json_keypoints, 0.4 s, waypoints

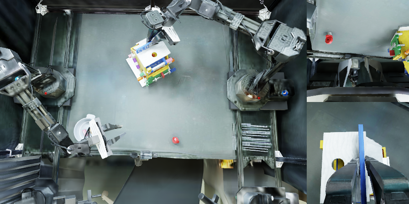R 118 6 272, -38 61 -70, 85 53 -1, 7. L -216 111 176, 34 -70 -62, 91 41 3, 22. Camera -267 -11 1064, 19 0 -98, 2 -100 1
{"right": {"points": [164.2, -66.7, 355.2, 107.0, -0.8, 271.8, 129.6, 13.3, 271.6]}, "left": {"points": [-256.5, 195.3, 251.1, -196.5, 119.5, 177.0, -234.7, 102.1, 175.7]}}

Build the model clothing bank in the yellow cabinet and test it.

{"right": {"points": [163.9, -66.6, 351.6, 108.9, 0.8, 268.3, 125.9, 11.3, 268.1]}, "left": {"points": [-256.4, 195.4, 251.0, -196.4, 119.5, 176.9, -234.6, 102.2, 175.6]}}
